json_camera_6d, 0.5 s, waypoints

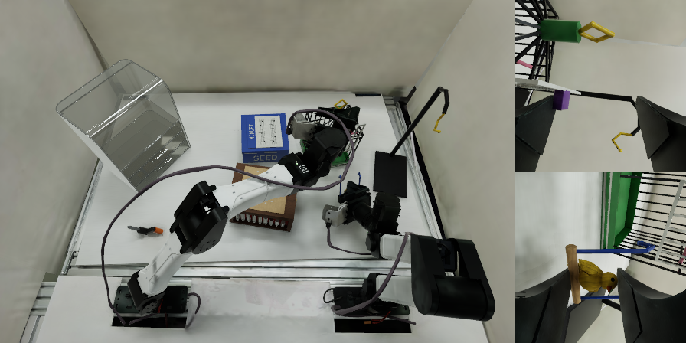R 295 63 911, -40 -45 80, -10 -84 -53, 47. L 250 -134 780, 38 -72 58, 5 -60 -80, 87. Camera 882, -1 -50 -87
{"right": {"position": [0.295, 0.063, 0.911], "rotation": [-0.912, 0.289, -0.290, -0.100, -0.843, -0.528], "gripper": 0.047}, "left": {"position": [0.250, -0.134, 0.780], "rotation": [-0.924, -0.333, 0.191, 0.053, -0.604, -0.795], "gripper": 0.087}}

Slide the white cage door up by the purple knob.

{"right": {"position": [0.296, 0.062, 0.911], "rotation": [-0.911, 0.287, -0.295, -0.093, -0.842, -0.531], "gripper": 0.041}, "left": {"position": [0.249, -0.152, 0.745], "rotation": [-0.926, -0.315, 0.207, 0.013, -0.576, -0.817], "gripper": 0.087}}
